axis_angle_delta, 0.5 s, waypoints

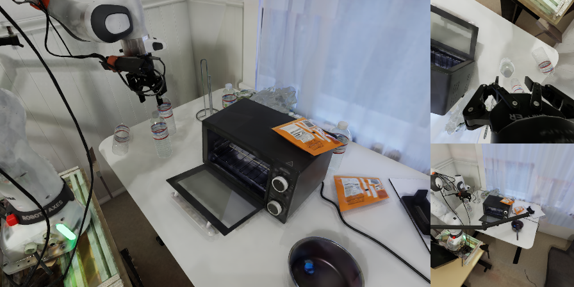R 380 174 236, 0 -4 -100, -50 87 -3, 72. Camera 153 -582 632, 42 66 -62, 82 -57 -6

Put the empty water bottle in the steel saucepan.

position: -11.0 17.2 0.5; rotation: -0.21 0.20 0.96 37.6; gripper: 8.8
